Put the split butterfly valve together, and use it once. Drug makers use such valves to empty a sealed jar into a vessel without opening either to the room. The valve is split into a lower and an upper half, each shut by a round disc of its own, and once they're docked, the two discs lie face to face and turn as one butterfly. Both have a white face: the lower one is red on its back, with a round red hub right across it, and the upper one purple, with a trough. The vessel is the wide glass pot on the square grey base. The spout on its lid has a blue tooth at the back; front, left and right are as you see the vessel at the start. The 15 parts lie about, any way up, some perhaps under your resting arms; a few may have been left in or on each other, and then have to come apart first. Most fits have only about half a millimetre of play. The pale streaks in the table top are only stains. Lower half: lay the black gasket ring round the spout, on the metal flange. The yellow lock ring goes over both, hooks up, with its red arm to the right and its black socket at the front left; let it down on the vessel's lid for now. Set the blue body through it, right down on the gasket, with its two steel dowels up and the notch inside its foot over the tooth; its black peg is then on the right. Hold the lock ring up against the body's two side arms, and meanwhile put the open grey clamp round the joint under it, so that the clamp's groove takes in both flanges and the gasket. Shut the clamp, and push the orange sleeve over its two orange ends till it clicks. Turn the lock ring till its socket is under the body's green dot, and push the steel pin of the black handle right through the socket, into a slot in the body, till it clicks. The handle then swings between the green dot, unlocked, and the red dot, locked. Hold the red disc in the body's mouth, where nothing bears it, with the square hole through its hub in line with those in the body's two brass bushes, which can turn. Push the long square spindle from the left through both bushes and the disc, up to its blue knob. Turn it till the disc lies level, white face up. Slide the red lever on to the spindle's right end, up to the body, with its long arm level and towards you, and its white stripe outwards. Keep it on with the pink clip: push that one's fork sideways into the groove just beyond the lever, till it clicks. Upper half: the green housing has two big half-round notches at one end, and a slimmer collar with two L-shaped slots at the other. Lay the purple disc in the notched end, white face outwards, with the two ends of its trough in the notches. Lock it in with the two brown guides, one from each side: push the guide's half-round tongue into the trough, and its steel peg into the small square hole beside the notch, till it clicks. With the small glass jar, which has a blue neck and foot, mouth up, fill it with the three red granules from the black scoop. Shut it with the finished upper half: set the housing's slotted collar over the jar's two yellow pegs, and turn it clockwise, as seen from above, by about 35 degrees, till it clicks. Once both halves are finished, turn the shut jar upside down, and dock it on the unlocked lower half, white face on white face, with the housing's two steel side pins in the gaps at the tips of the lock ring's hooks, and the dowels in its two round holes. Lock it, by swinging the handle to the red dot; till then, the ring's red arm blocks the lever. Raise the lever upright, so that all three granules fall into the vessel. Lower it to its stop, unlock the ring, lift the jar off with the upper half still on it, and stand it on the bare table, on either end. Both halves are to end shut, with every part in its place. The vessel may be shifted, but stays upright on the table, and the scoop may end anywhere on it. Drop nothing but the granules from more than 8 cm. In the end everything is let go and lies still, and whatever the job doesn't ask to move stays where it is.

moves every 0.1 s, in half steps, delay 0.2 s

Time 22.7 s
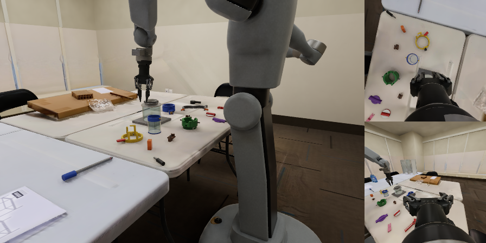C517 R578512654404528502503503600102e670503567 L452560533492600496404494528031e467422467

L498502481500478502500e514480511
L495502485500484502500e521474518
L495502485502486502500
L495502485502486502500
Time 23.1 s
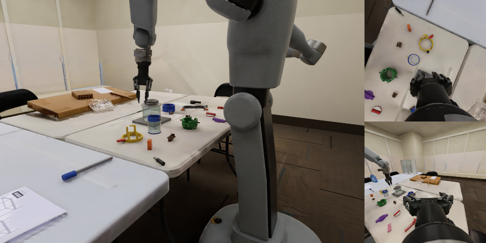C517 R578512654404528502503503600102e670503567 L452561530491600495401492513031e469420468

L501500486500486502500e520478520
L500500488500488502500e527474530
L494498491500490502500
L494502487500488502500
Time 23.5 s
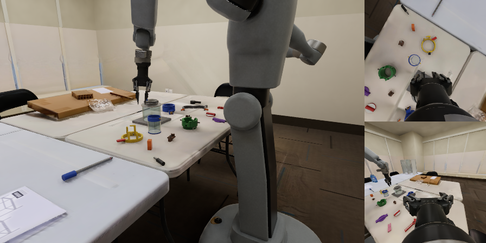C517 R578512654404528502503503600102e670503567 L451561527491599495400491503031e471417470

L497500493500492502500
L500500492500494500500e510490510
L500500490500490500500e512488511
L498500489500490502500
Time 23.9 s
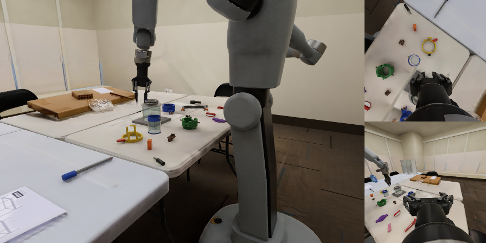C517 R578512654404528502503503600102e670503567 L450562526490599495401489496031e473415472

L498502491502490502500
L500502492502490500500
L500500490500490500500
L498500489500490500500
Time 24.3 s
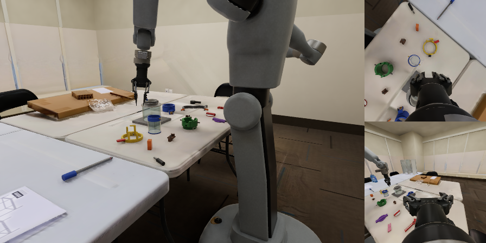C517 R578512654404528502503503600102e670503567 L450562524489599494401488489031e474414473

L499500494500492500500
L499498496
hold
hold
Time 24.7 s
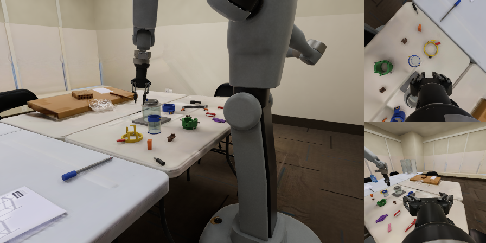C517 R578512654404528502503503600102e670503567 L449562523489599494402488483031e474414473

hold
L496502487502486502500
L494506476503470505500
L496506479502476502500
L498504479502478502500
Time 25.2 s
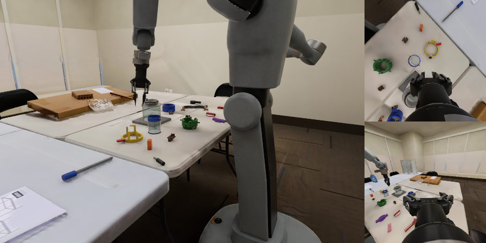C517 R578512654404528502503503600102e670503567 L449563521489599494404487475031e474414472

L492506476503470505500
L496506479501478504500e488508479
L496506479502478502500e485510475
L502508480504470501500
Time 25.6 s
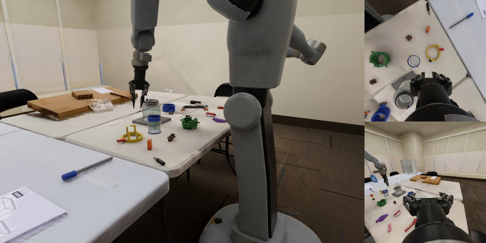C517 R578512654404528502503503600102e670503567 L447564517487599493411485457031e473413471

L499508484502478502500
L496508479501478504500
L495508475503470505500e482514468
L498506477502476502500e479516463
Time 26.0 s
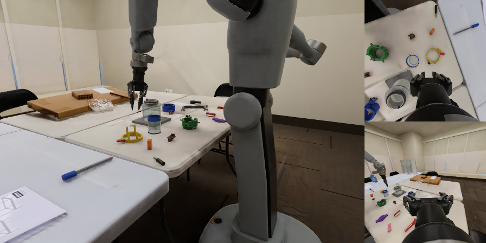C517 R578512654404528502503503600102e670503567 L446565513486599492420484442031e471414467

L503508484504476501500
L499508484506472503500
L498508481504478503500
L498508477502476502500
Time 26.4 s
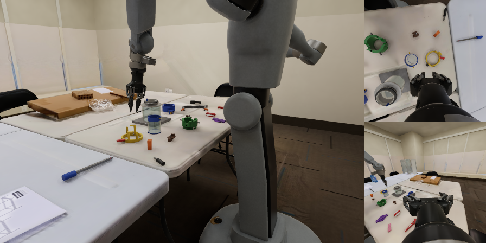C517 R578512654404528502503503600102e670503567 L445566509485599492434484426031e469416462

L499508475503470505500e487514475
L498508477501478504500e487514473
L503508482504478501500
L498508481506470503500
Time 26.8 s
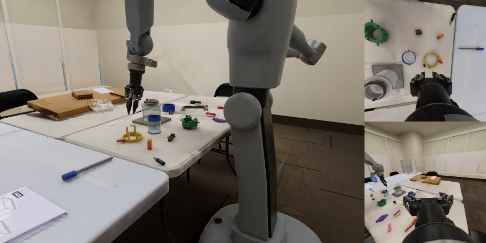C517 R578512654404528502503503600102e670503567 L443567504483598491450483415031e467418459

L498508481504476503500
L500508480504478503500
L497508475503470505500
L498508477502476502500
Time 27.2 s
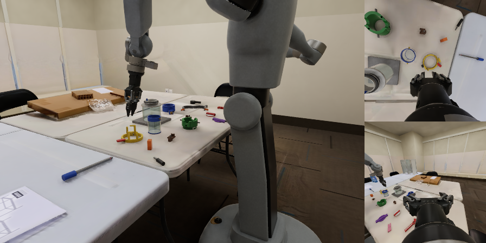C517 R578512654404528502503503600102e670503567 L442568501482598491466485407031e466419455

L498508481504478503500
L495508475505470505500
L500508478504476503500
L502508480502478502500
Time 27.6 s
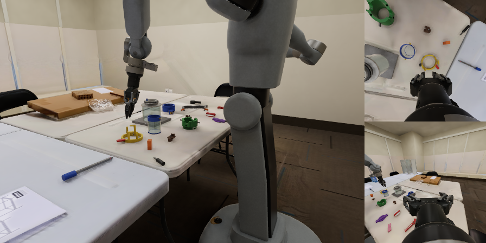C517 R578512654404528502503503600102e670503567 L440569497481598490486488402031e465420452

L498508479503474505500
L498508481504478503500
L500508482504480503500
L497506483504478503500
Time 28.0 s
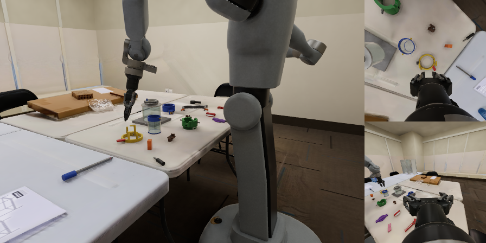C517 R578512654404528502503503600102e670503567 L439571492480597489504490401031e464422448

L501508484504480503500
L498506487504484503500
L502506488504486503500
L500504490504486503500
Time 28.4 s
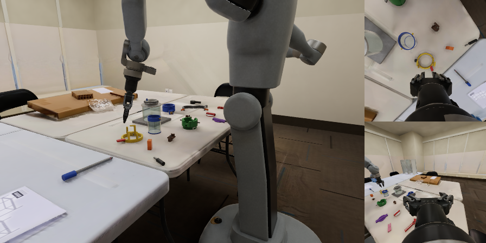C517 R578512654404528502503503600102e670503567 L438571489479597488519492402031e463423445

L502506490504486501500
L500504492504488501500
L501504494502490500500
L501504494502490502500
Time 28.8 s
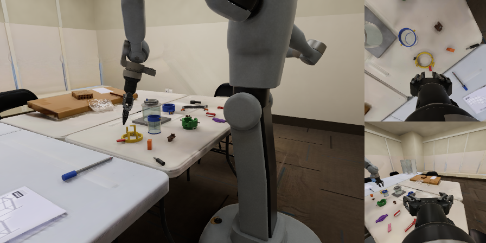C517 R578512654404528502503503600102e670503567 L438572486478597488529495404031e462425442

L500504498502492502500
L502504498502492500500
L501502496504492501500
L499502494504490503500
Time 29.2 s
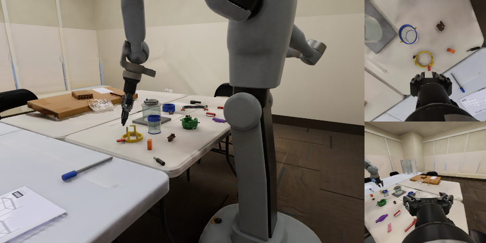C517 R578512654404528502503503600102e670503567 L437573484478597488535496407031e462425441

L499502494502490502500
L499504496502490500500
L499504496504490501500
L497502495504488503500
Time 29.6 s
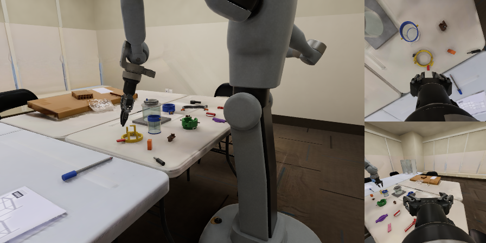C517 R578512654404528502503503600102e670503567 L437573483478597488542498409031e462426439

L501502496502492500500
L504502501
L504502503e502494511
L502502502e502494511
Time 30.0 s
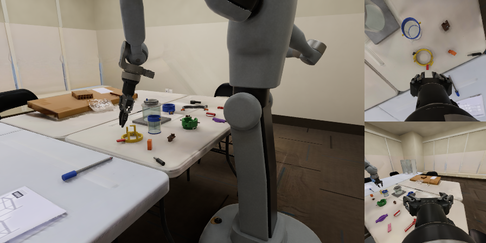C517 R578512654404528502503503600102e670503567 L436573481477597487547500412031e461427437

hold
hold
hold
hold
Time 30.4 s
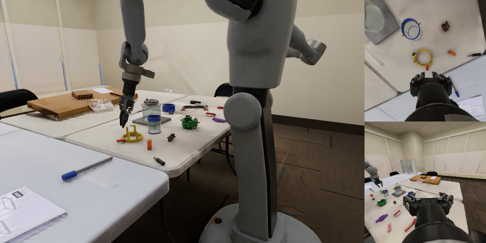C517 R578512654404528502503503600102e670503567 L437574481478597488548500412031e461427439

L496510501
L494522501
L494530497
L494528497
L494526499
L496524499
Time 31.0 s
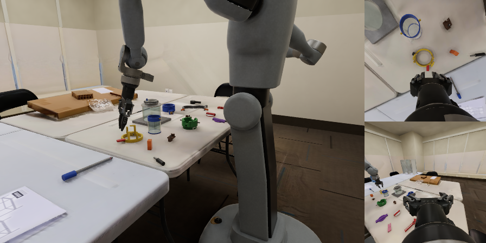C517 R578512654404528502503503600102e670503567 L435578481478597488548500412031e461429440

L498514500e498502520
L498512502e500500520
L494514499
L497518495
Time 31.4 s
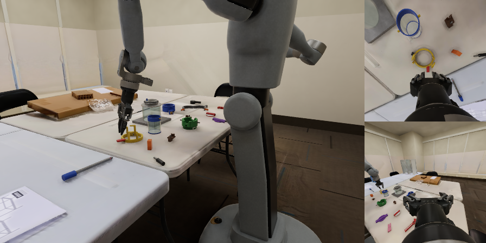C517 R578512654404528502503503600102e670503567 L435582481478597488548500412031e460432442

L499516496
L498514498
L498514498
L500514498e499504516
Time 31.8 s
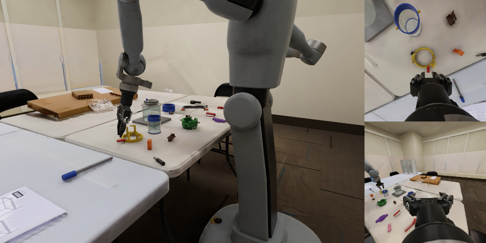C517 R578512654404528502503503600102e670503567 L433584481478597488548500412031e459433444

L500512500e500500518
L498510498
L499510496
L500512498
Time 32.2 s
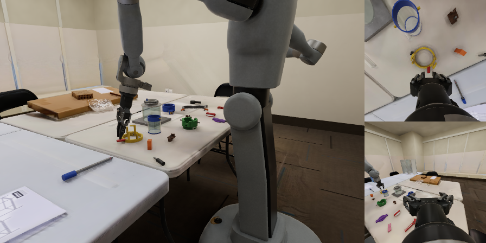C517 R578512654404528502503503600102e670503567 L433586481477597488547500412031e459434446

L500510498
L500508498
L500508500
L500512498e501502516
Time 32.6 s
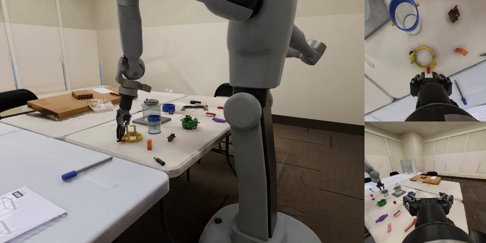C517 R578512654404528502503503600102e670503567 L433588480478597488548500412031e459435446

L500512500e500502518
L498510498
L501508496
L502506498500498500469
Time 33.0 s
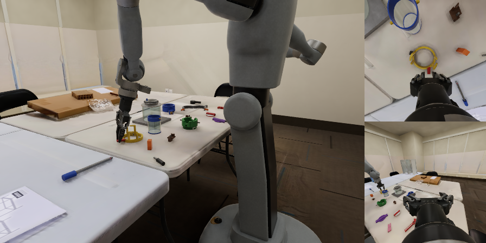C517 R578512654404528502503503600102e670503567 L432589480477597488547500412031e459435448

L502504498500498500469
L502502500500500500480
L502502500500500500487
L502502500500500500487
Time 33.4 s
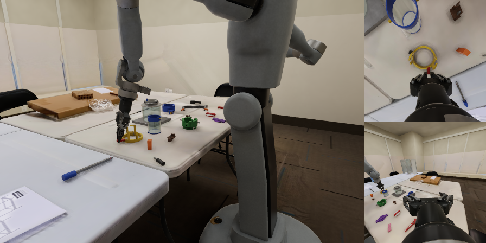C517 R578512654404528502503503600102e670503567 L432590480478597488548500412014e459435448

L502502500500500500487
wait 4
L502470500
L502440500
L501424506500512500490
L507430507500524500490
L511440508500532500490
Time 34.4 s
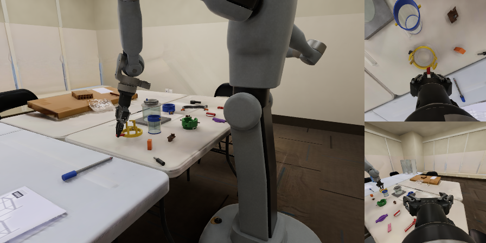C517 R578512654404528502503503600102e670503567 L432583480477597488547500412014e460430446

L512448512498536500490
L513452519498538500490
L513454527500538500490
L514458531500538498490
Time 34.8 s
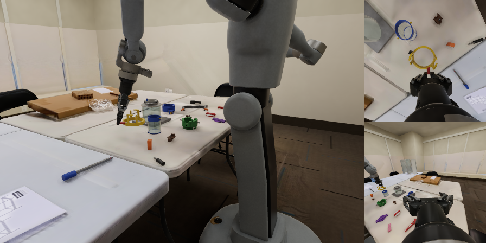C517 R578512654404528502503503600102e670503567 L433571483474596494524500403014e465418444

L515460536498538498490
L516462542500538500490
L517464548500538500490
L517474538500528500490
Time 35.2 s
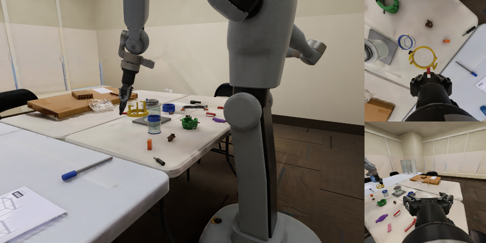C517 R578512654404528502503503600102e670503567 L436562491474597501496500400014e470411444

L510482533500520500490
L511488525500518500490
L509484528500518500490
L510486522500514500490
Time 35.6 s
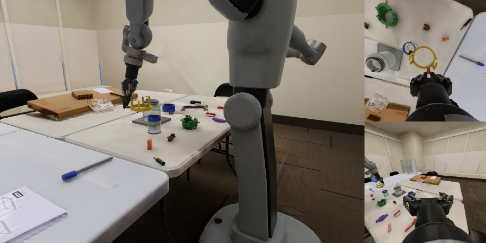C517 R578512654404528502503503600102e670503567 L438558498475597506477500403014e473407446

L507488526500514500490
L509488526500516500490
L508486530500516500490
L509488528500516500490
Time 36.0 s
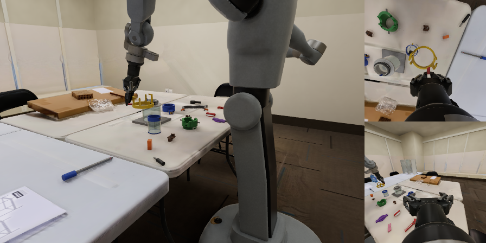C517 R578512654404528502503503600102e670503567 L440556502476597508466500406014e474405448

L507488528502516500490e502498500
L507488528502514500490
L507488528500514500490
L506488530500516502490
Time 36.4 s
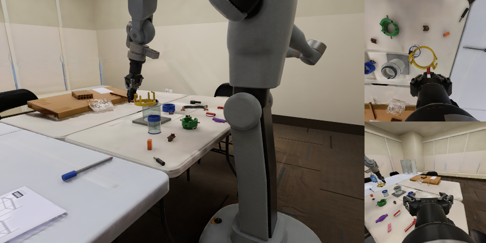C517 R578512654404528502503503600102e670503567 L442554508477597511456500410014e475404449

L506488532500516502490
L508490530500516500490
L504492519502510500490
L505494517500508500490
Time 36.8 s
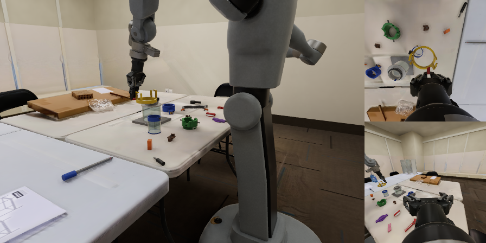C517 R578512654404528502503503600102e670503567 L444552513478597513446499416014e476404451

L508492524500512500490
L508490532500516500490e496504501
L508492530500516500490e494506499
L508494530500514500490
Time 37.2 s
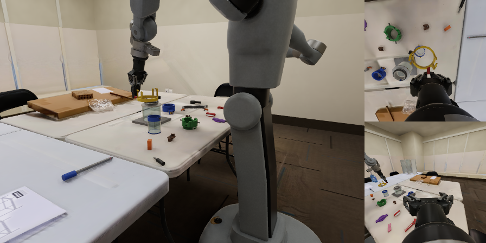C517 R578512654404528502503503600102e670503567 L445551518479597515439500421014e476403453

L506496520500508500490
L506496520500510500490
L508496524500514500490
L508494530500516500490
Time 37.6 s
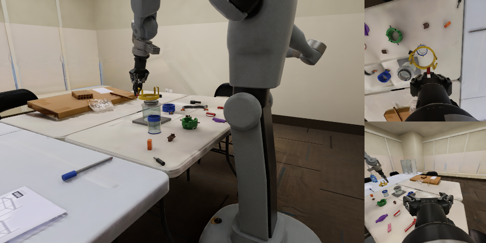C517 R578512654404528502503503600102e670503567 L447550522481597517432499426014e476404453

L509494528500514500490e492510498
L509496528500514500490e489512496
L506498520500510500490
L506496522500510500490
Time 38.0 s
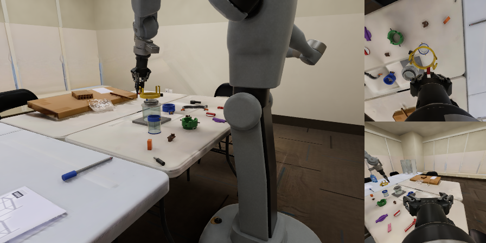C517 R578512654404528502503503600102e670503567 L449549528482597519425499434014e475405455

L509496526500514500490
L510496531500516500490
L509498528500514500490e489514502
L508496530500514500490e488516500
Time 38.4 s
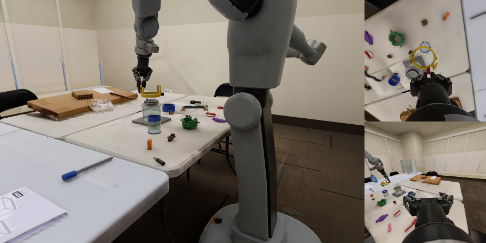C517 R578512654404528502503503600102e670503567 L450548532484597521419499441014e474406456

L506498520500508500490
L506496522502510500490
L508498524500514500490
L509498528500516500490
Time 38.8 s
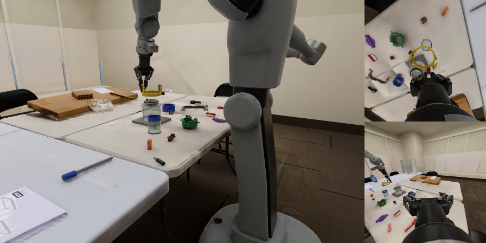C517 R578512654404528502503503600102e670503567 L452548537486597522414499448014e473408457

L508498530500516500490
L509498528500514500490
L508498530500516500490
L508500530500516500490e492514509
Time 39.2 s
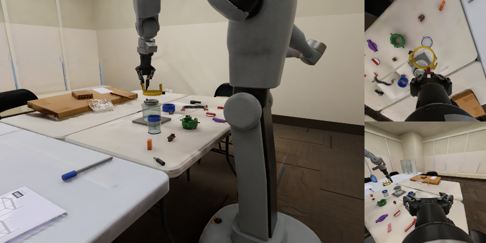C517 R578512654404528502503503600102e670503567 L454548542489597523409499458014e473409459

L508500530500516500490e492516511
L510498531500516500490
L507498526500514500490
L507500526500514500490
